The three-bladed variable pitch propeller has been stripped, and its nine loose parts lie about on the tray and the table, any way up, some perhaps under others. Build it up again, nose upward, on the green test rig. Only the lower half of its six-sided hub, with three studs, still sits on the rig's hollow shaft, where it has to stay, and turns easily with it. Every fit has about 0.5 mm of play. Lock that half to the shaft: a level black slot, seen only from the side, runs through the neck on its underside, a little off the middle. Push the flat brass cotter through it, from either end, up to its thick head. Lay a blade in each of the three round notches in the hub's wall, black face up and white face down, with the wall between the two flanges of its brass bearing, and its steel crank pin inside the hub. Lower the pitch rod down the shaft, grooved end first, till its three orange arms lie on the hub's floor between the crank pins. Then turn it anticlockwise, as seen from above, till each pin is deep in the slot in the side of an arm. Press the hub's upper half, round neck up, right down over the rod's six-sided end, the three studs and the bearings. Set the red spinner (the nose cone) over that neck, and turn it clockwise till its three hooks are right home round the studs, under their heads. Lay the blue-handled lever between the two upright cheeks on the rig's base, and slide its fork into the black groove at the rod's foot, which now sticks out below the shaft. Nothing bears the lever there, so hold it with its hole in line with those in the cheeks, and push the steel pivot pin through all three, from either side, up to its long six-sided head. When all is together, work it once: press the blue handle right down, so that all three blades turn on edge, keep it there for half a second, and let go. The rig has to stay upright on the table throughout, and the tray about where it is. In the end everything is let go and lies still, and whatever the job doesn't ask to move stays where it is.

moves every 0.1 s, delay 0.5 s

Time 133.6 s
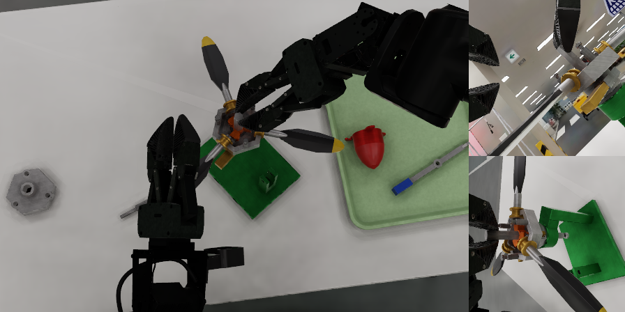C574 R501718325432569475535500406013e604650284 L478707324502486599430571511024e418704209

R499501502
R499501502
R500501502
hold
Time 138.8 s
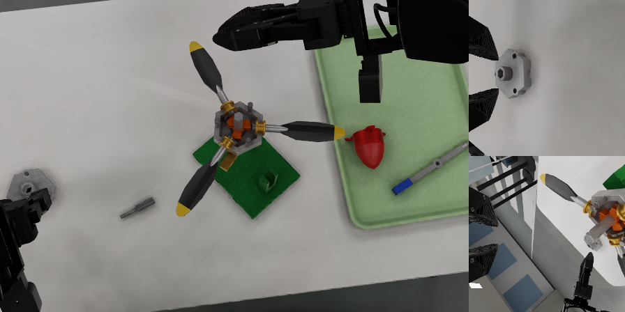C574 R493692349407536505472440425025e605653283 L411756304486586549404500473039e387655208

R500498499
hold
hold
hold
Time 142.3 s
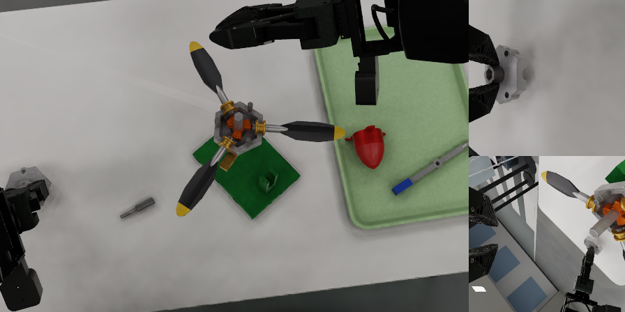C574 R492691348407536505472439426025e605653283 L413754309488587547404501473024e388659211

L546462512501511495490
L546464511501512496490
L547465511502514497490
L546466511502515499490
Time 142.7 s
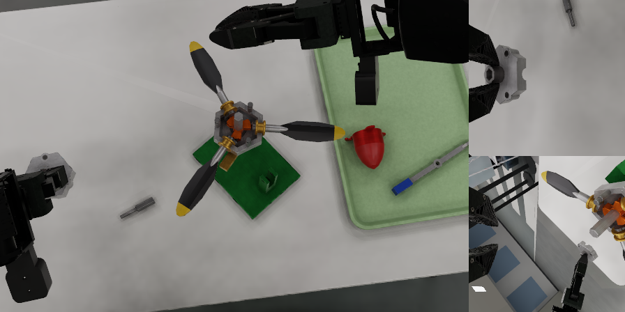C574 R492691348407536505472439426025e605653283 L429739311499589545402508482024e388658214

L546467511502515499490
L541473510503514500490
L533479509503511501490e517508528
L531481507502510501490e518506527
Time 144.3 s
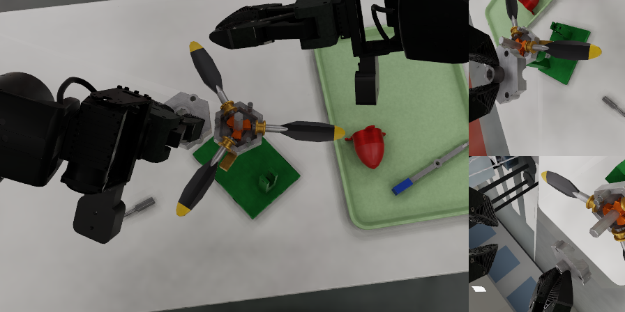C574 R492691348407536505472439426025e605653283 L486705323527587542410507543024e409664254

L516498504501503502490
L510498503
L504503502
L501506502501501500490
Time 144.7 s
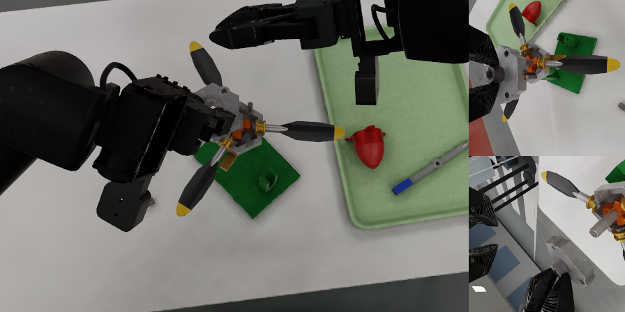C574 R492691348407536505472439426025e605653283 L495702325528586542414503551024e415662260

L502508501
L502506501
L503506501501501501490
L502506501
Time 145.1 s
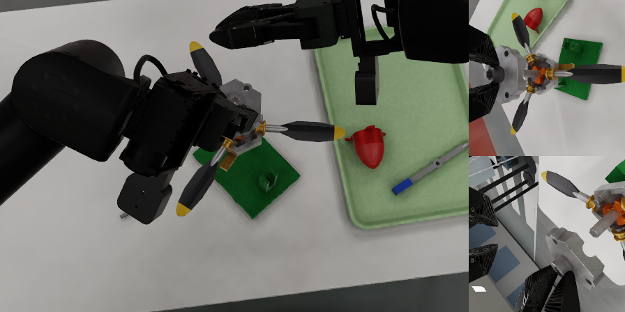C574 R492691348407536505472439426025e605653283 L500702326528587542415501553024e420662264

L502505500e499498500
L501503500e498497500
hold
L499498501
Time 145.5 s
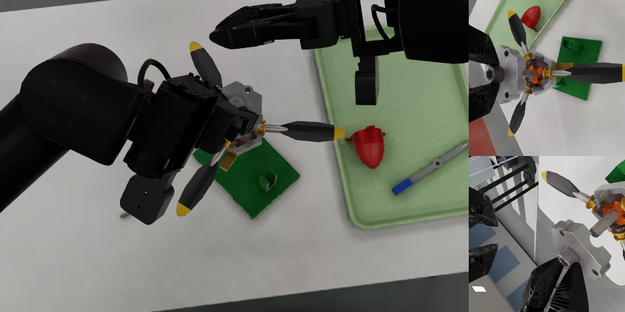C574 R492691348407536505472439426025e605653283 L501705326528586542416500554024e420664264

L499498501
hold
hold
hold
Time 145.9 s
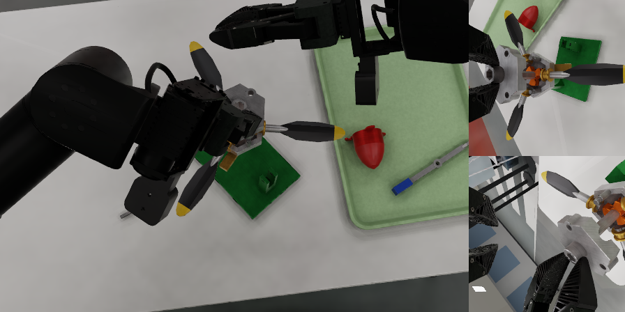C574 R492691348407536505472439426025e605653283 L501707326528587542416500555024e420664264

L500504501
L500507501
L501508499
L501507499
L501507500
L501508500
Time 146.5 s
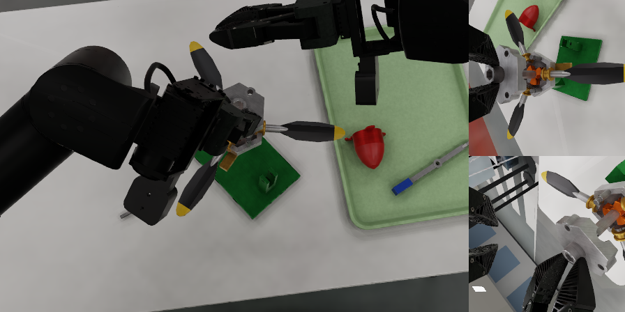C574 R492691348407536505472439426025e605653283 L501707326527586542416500554024e420664264

L502505499
L502502499
hold
hold
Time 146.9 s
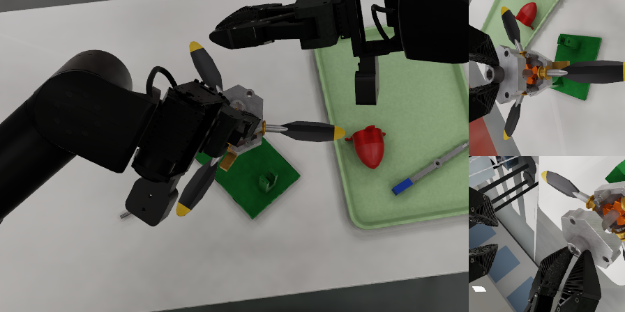C574 R492691348407536505472439426025e605653283 L501710326527586543416500554024e420665263

hold
L501503499
L501505499
L501507499
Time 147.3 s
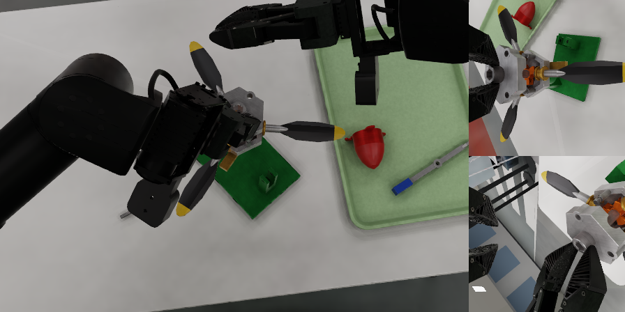C574 R492691348407536505472439426025e605653283 L501712326527586542416500554024e420667263

L501507499
L501505499
L500505499
L500506500
L500505499
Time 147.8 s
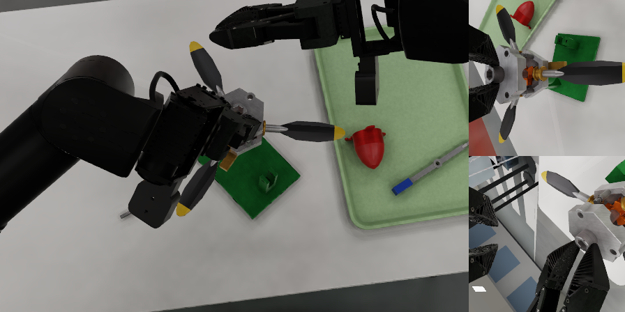C574 R492691348407536505472439426025e605653283 L501713326527586542416500554024e421668262

hold
hold
hold
hold
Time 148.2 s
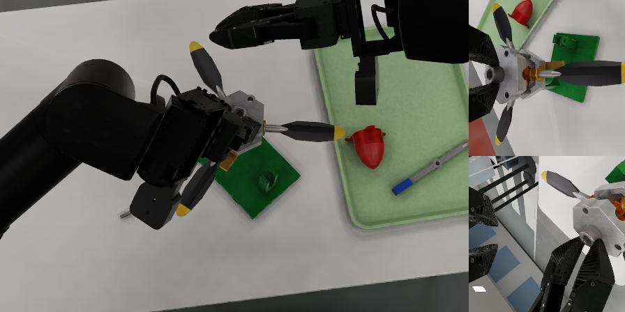C574 R492691348407536505472439426025e605653283 L502715326528586542416500554024e421669262

hold
L500507500
L500511500
L499512499
L498514498
L497517497
L498515497
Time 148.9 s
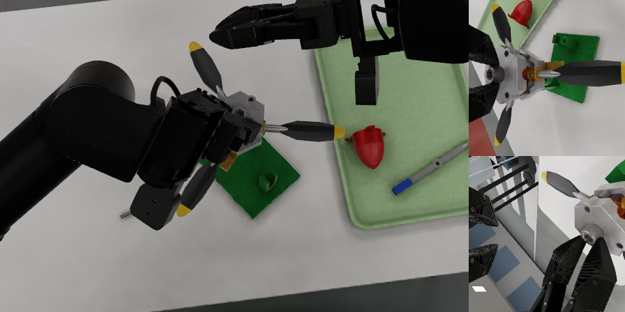C574 R492691348407536505472439426025e605653283 L502715326528586543416500555024e421670262

L500507499
L500508499
L499506499
L499503499
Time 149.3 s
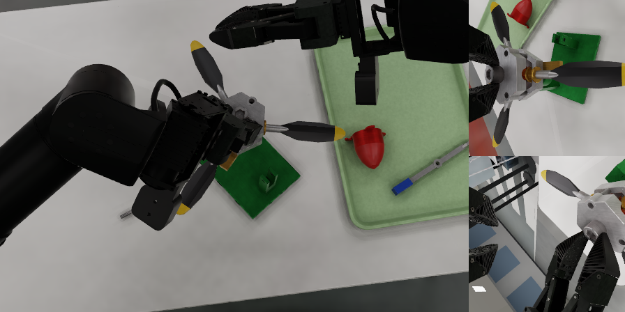C574 R492691348407536505472439426025e605653283 L502720326528586543416500554024e421671261

L499503499e498496500
L499503499e498496500
L499503498
L499502498
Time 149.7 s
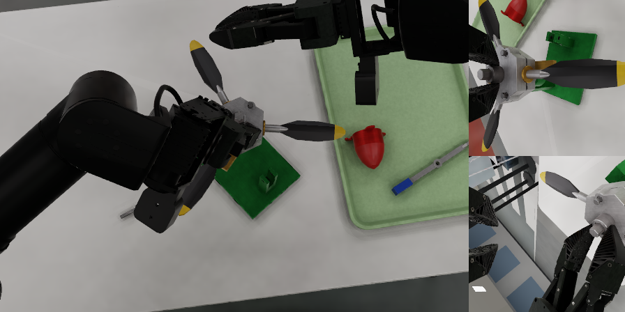C574 R492691348407536505472439426025e605653283 L502722327528586543416500554024e421672260

L499503499
L500502499
L500502499
L499502499
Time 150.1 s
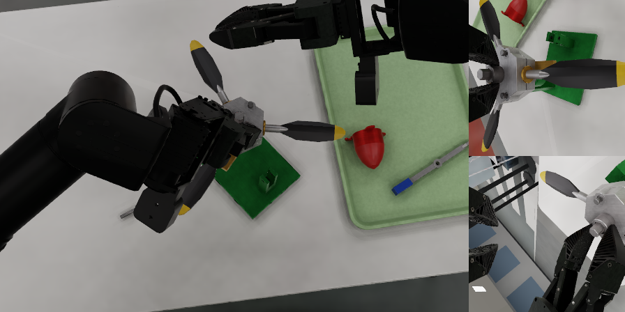C574 R492691348407536505472439426025e605653283 L502722327528586543416500554024e420672260

L499502499
L500502499
L500502499
L499502499
L499502499499500500514
L500502499499500500513
L500500500500500500510
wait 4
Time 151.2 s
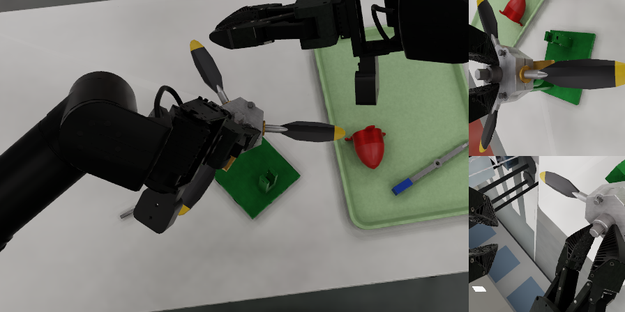C574 R492691348407536505472439426025e605653283 L501722326527586542416500554031e420672260

L497489495
L494479491
L493478494499498498500
L495482496498496495500
L495487497496492492500
L495489496494489490500
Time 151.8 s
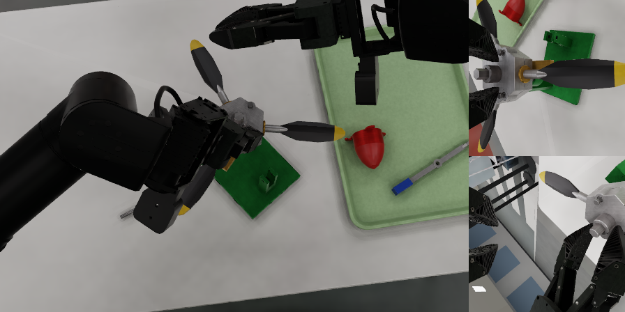C574 R492691348407536505472439426025e605653283 L501722325528587541416501555035e419671260

L495492495492488489500
L495492495492488488500
L495493495492488487500
L495494495492488487500
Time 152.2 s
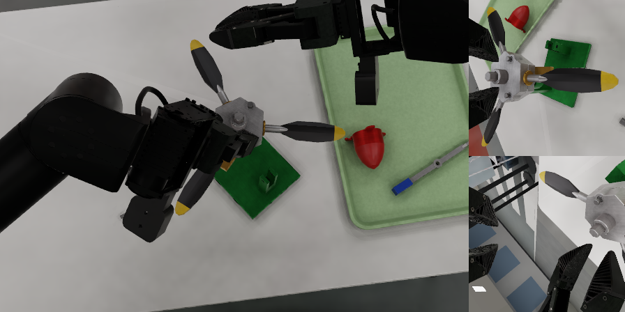C574 R492691348407536505472439426025e605653283 L499715322531586540414508550035e415669257

L494495495492488488500
L495495494492488488500
L495496494491488488500
L495497494491489488500
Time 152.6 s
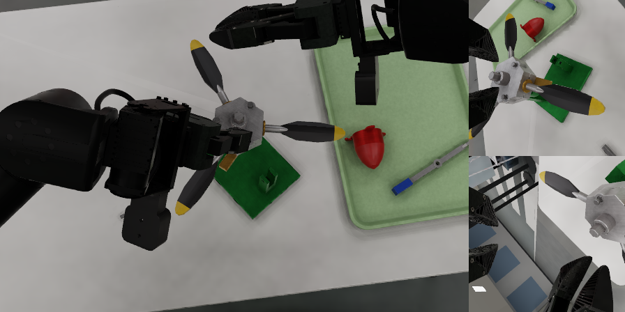C574 R492691348407536505472439426025e605653283 L498712319540584536410529532035e410671251

L495497495492488487500
L495498495492488488500
L495500494492488488511
L495499495492488488511
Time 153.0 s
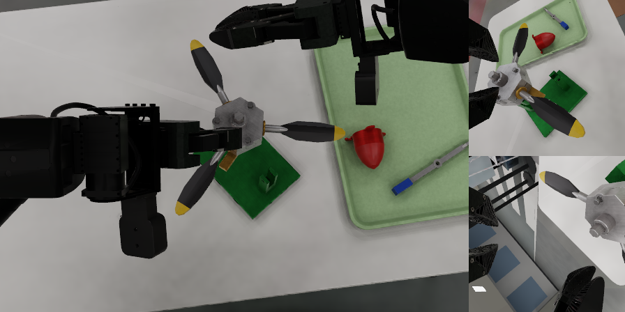C574 R492691348407536505472439426025e605653283 L496710316549580533413548512035e404673243

R508503489500502498500 L494501494491488488508
R516507478500504495500 L495501495491488488500
R521509472499505494500 L495502495493490490500
R522509471499506494500 L496502496494492492500
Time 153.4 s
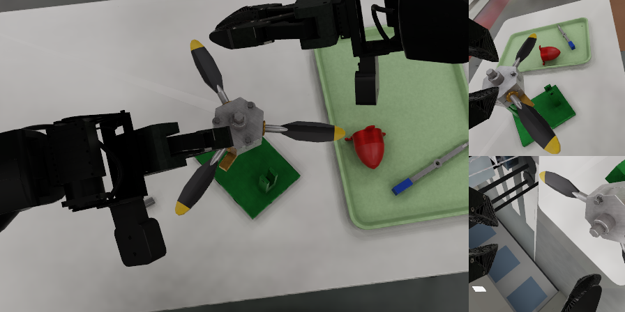C574 R492691348407536505472439426025e607653283 L495709314559574533424564492037e400674234

R522510471500506494500 L496502497494492492500
R514506482500503496500 L498500499497495495500
R514507483500504495500 L497501499497495496500
R519510479500507493500 L498500499496493493500
